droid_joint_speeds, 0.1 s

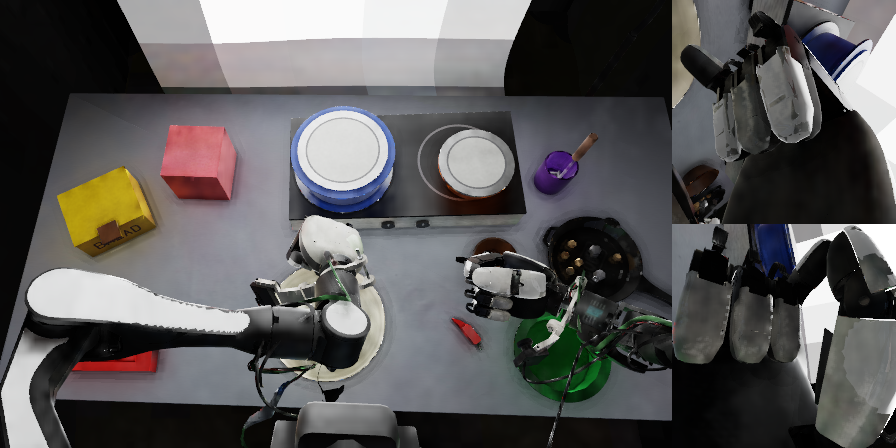R joints -80 -62 73 -19 66 92, 343 -172 179, 42 59 69, -46 -51 72, 0, tips 44 84 62, 45 58 67, 26 75 5, 39 74 -10, 51 73 -28. L joints 24 -91 49 76 85 -16, 358 50 73, -12 3 -99, 99 1 -12, 17, tips 20 -94 75, 19 -50 76, 18 -73 13, 35 -73 3, 51 -72 -7. Camera 150 -8 870, 36 4 -93, 2 -100 -4

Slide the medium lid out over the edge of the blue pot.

[0.00, 0.00, 0.00, 0.00, 0.00, 0.00, 1.00, 0.000, 0.000, 0.000, 0.000, 0.000, 0.000, 0.000, 0.000, 0.000, 0.000, 0.000, 0.000, 0.000, 0.000, 0.000, -0.67, 0.28, 0.08, -0.58, -0.51, 0.87, 0.89, 0.000, 0.000, 0.000, 0.000, 0.000, 0.000, 0.000, 0.000, 0.000, 0.000, 0.000, 0.000, 0.000, 0.000, 0.000]
